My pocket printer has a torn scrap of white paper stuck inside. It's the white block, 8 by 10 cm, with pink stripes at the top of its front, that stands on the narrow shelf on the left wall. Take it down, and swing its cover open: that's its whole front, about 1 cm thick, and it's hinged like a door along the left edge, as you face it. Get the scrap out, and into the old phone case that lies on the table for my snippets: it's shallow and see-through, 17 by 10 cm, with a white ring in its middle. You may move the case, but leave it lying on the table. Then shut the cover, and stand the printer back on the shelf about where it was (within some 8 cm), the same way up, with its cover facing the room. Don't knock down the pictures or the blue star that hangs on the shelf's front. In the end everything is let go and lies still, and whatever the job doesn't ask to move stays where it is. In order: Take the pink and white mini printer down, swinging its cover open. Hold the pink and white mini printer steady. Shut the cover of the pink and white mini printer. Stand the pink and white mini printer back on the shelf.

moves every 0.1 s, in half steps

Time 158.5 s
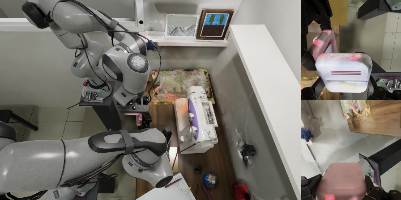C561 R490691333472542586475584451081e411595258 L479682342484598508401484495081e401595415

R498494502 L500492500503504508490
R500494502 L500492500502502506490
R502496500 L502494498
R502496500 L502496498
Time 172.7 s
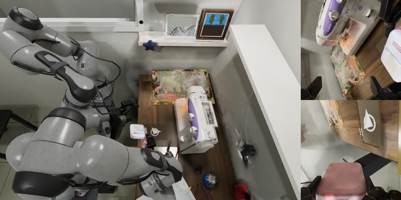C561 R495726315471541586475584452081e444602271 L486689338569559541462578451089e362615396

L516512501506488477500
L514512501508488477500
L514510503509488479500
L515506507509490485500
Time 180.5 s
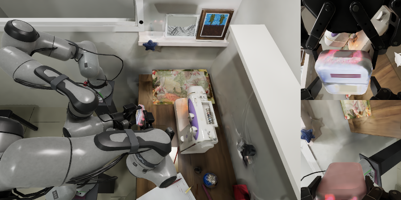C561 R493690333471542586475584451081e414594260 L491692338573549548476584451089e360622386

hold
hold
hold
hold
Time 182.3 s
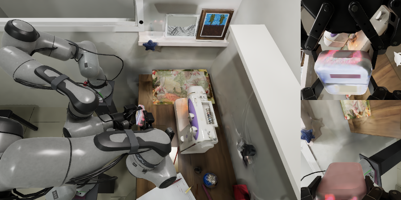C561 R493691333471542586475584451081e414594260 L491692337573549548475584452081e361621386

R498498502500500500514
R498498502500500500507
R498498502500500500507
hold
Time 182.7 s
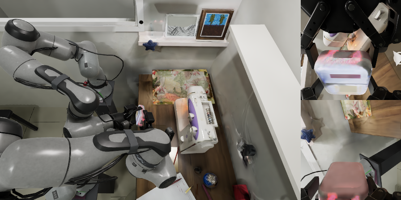C561 R492690333471542586475584451088e413594260 L491693337572550548474584452081e361621386

L500496502
L500496502
L500496502
L500496502
L500496502
L500496502
L500496502
R505496488 L500496500
R508492477 L500496500
R515482459 L500496500
R520474440 L500496500
R528464418
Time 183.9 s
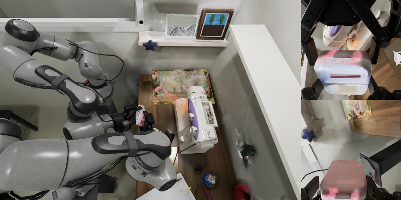C561 R493688330472541587475584452088e413595259 L491693337572550548474584452081e361621386

R533458403
R532464412
R532464410 L501496508498496496490
R530466410 L503494514496492494490
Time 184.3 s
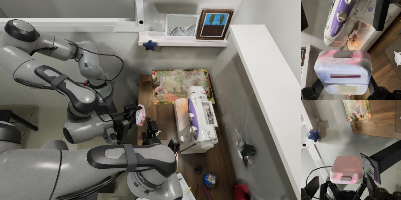C561 R497682319473540587475585453088e412595257 L491692338573549548475584452081e361621386

R528472416 L503494518496492494490
R524484438 L509486539491482491490
R517498459 L514478561487472485490
R510508475496496504500 L520472583483464481490
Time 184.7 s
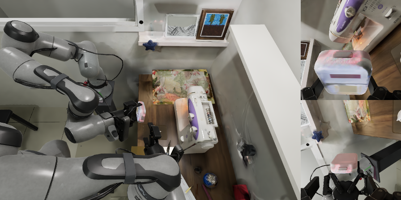C561 R499677312474540588476585454088e412595256 L492689343571547553484583447081e360623385

R509512481496496504500 L523468593480460477490
R509514481496496504500 L517478569487470483490
R509510483 L517476571487470481490
R509508487 L517476575484466479490
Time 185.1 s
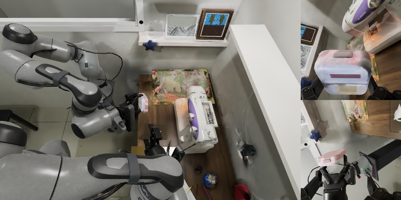C561 R500679310472541587475584452088e414595257 L494685353565544561502580440081e358626383

R505502492 L514482561487472485490
R502500496 L517478569485470483490
L518476577483466481490
R496498500 L512482561487474485490
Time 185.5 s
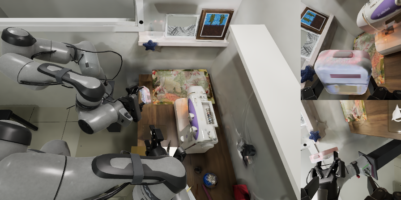C561 R501679309471541586474584452088e416595258 L496681363559543568518575437081e357629381

R496498500 L515480569487470483490
R496498500 L515476575485466481490
R496498500 L512482561487474485490
R496498502 L517478569485470483490
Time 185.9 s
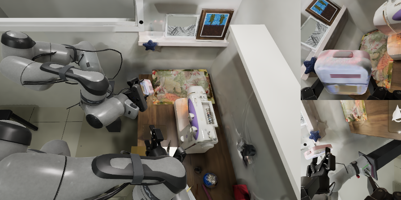C561 R501679309471541586475584452088e416595258 L498678372552543574533569436081e358631377

R496498502 L518478577483466481490
R496498502 L518472589480460477490
R496498502 L521470597480458475490
R496498502 L515480573485468483490
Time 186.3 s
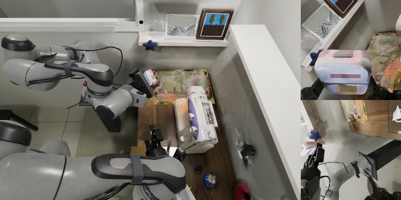C561 R501679309471541586475584452088e415595258 L501673383543544579552559438081e360633373

R496500502 L515480571487468483490
R496502502 L513478575485466481490
R496502502 L510484557487474485490
L515480565485470483490
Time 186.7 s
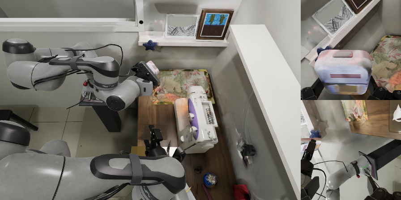C561 R500679309471541587475584452088e415595257 L503670393535546582565551444081e363634368

L517476571482466479490
L514482555487472483490
L517478563485470483490
L517474567485466481490
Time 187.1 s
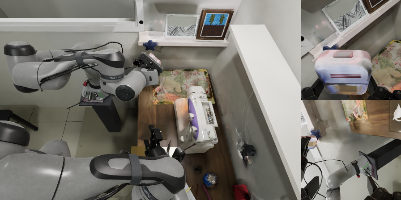C561 R500679309471541587475584452088e415595257 L504667403527548583577542451081e368634364

L520468579480460477490
L522466587480456475490
L527466590478454475490
L527466590478454475490
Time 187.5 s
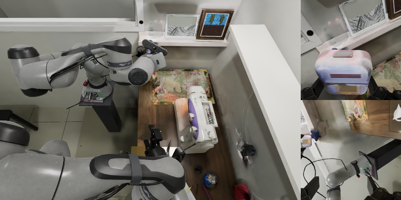C561 R500679309471541587475584452088e415595257 L507661416515553584590528466081e377633359

L526466588478454475490
L526468586476456476490
L528472586476456476490
L528474586476458476490
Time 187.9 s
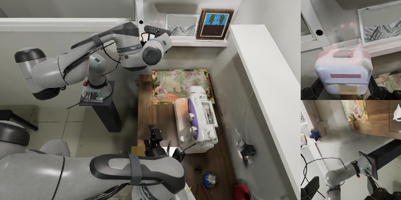C561 R500679309471541587475584452088e415595257 L509656429504558581598514486081e389632354

L529480590476462480490
L527484592479468481490
L521494595481476485490
L519502597485484489490
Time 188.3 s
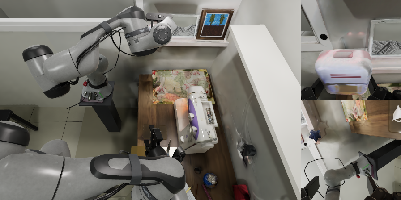C561 R500679309471541587475584452088e415595257 L510652443496563577600506501081e400628354

L519506571487492491490
L519510575491498493490
L518512585494500494490
L515512575
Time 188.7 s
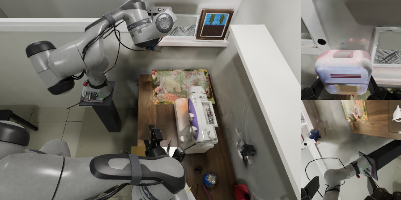C561 R500679309471541587475584452088e415595257 L511653452494566575600503505081e405624356

L512514589
L511514593
L510512585500506500490
L508522578498508502490
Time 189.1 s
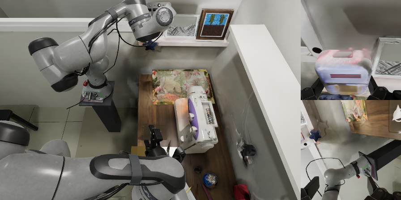C561 R500679309471541587475584452088e415595257 L511654462494567574600502507081e408622358

L509528568498508502490
L508530560500508502490
L507524548500506502490
L507526540500506502490
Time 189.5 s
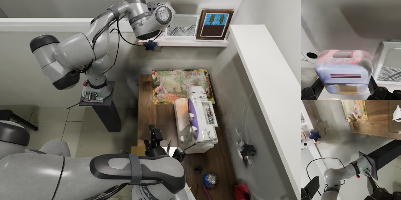C561 R500679309471541587475584452088e415595257 L511657467494567574600502506081e410620359

L508526531500506502490
L510528529500508500490
L510530529500506500490
L512530527500506502490
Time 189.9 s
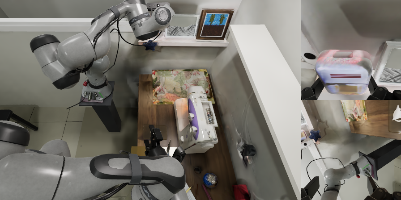C561 R500679309471541587475584452088e415595257 L510659469494567574600502506081e410620360

L512532525500506502490
L512528525
L512524523
L512518523
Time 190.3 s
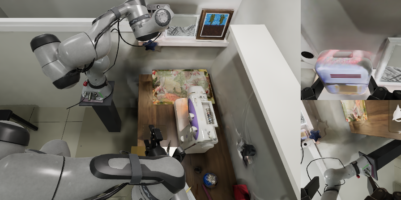C561 R500679309471541587475584452088e415595257 L510661470494567574600503505081e410620360

L512514521
L512512521
L511512519
L511512519
L509512517
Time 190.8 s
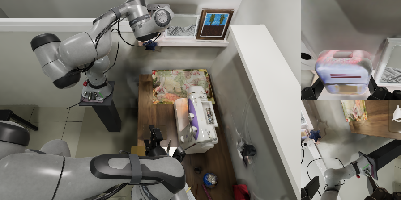C561 R500679309471541587475584452088e415595257 L511662471495567574600503504081e411619360

L507510512
L504506506
hold
hold
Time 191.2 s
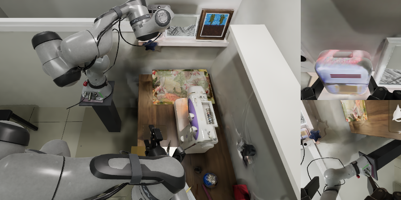C561 R500679309471541587475584452088e415595257 L512663473496567574600503503081e412618361

L500496498
L500496498
L500496498
L500496498
L500496498
L500496498
L500496498
L500496498
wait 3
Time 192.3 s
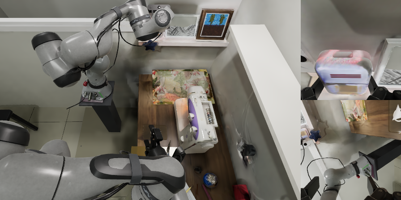C561 R500679309471541587475584452088e415595257 L512663472496567574600503503081e412619361

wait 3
L498512500
L498522504
L498532506
L497540510
L497534512
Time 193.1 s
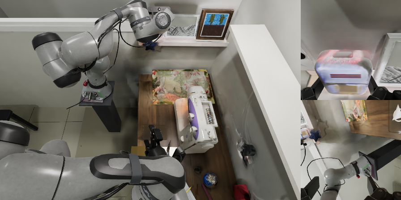C561 R500679309471541587475584452088e415595257 L512665472495567574600503504081e412619361

L499534514
L499532514
L501532514
L501532512
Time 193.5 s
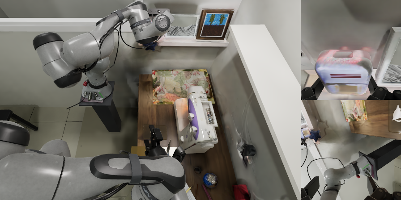C561 R500679309471541587475584452088e415595257 L512668473495566575600503504081e412619361

L501532510
L501530508
L501530508
L501524508
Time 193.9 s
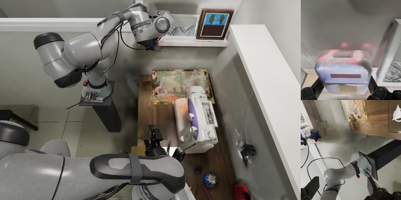C561 R500679309471541587475584452088e415595257 L512671473495566575600504504081e413619361

L501520508
L501516508
L500514506
L500512506
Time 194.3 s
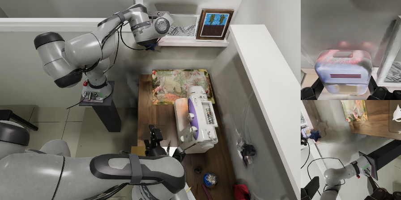C561 R500679310471541587475584452088e415595257 L512672474495566575600503503081e413619361

L500508502
L502506500
hold
hold
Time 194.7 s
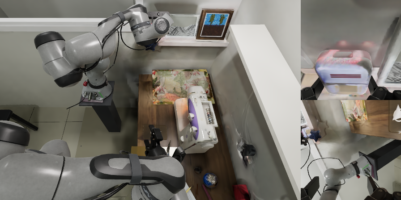C561 R500679310471541587475584452088e415595257 L512673474496567574600503503081e413618361

hold
hold
L500500498500500500514
L498500498500500500508
L498500498500500500508
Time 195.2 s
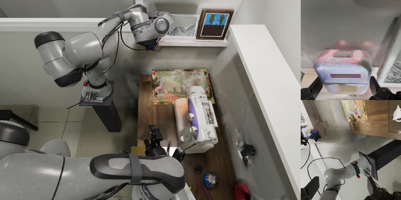C561 R500679310471541587475584452088e415595257 L512673474496567574600502503088e413618361

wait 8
L498500496
L498500494
L497500490
L497500488
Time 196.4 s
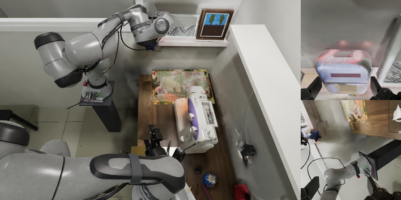C561 R500679310471541587475584452088e415595257 L512673474496567575600502503089e413619361

L497500486
L495500486
L495500484
L493500484
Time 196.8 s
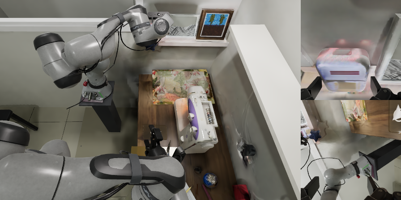C561 R500679310471541587475584452088e415595257 L512672473497566575600502502089e412619360

L493498482
L491498481
L492484469
L493472454
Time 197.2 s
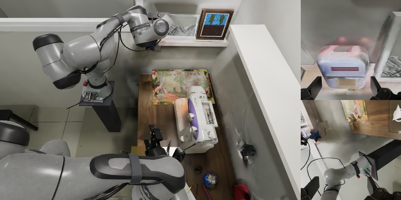C561 R500679310471541587475584452088e415595257 L512672471497566575600502502089e411620359

L495444434
L498420420
L500404412
L502398410
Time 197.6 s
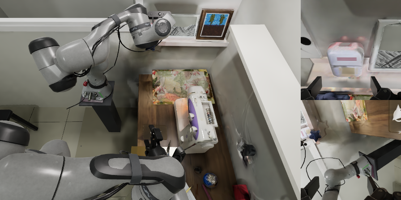C561 R500679310471541587475584452088e415595257 L513662460497565576600501503089e407622358

L499424436
L495454464
L493478488494498502500
L490492499492498505500
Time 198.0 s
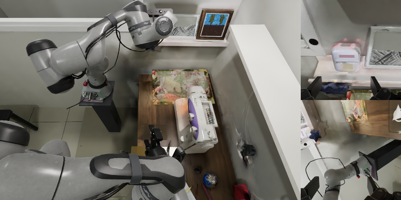C561 R500679310471541587475584452088e415595257 L514656454498565576600500503089e404624357

L490492501492498505500
L492492501494498504500
L496492500494498502500
L502496498
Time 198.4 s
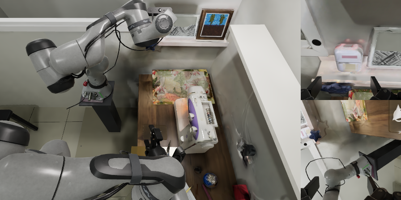C561 R500679310471541587475584452088e415595257 L512655454496566575600502504089e404623357

hold
L504502500
hold
hold
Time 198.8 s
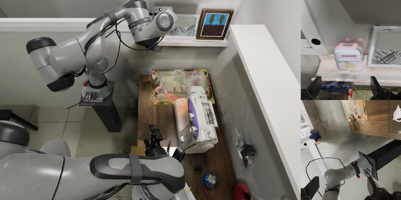C561 R500679310471541587475584452088e415595257 L513655454496567574600502504089e405622358

hold
hold
hold
hold
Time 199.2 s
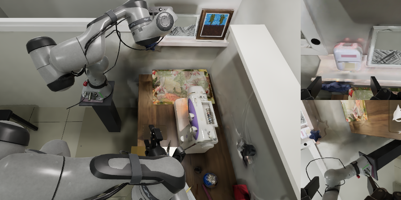C561 R500679310471541587475584452088e415595257 L513655454496568574600502504089e405622358

hold
hold
hold
hold
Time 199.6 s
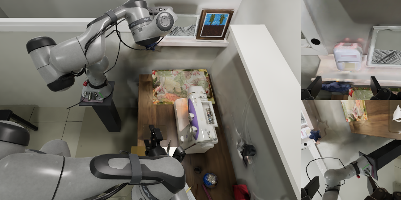C561 R500679310471541587475584452088e415595257 L513655454496568574600502504089e405622358

hold
hold
hold
hold
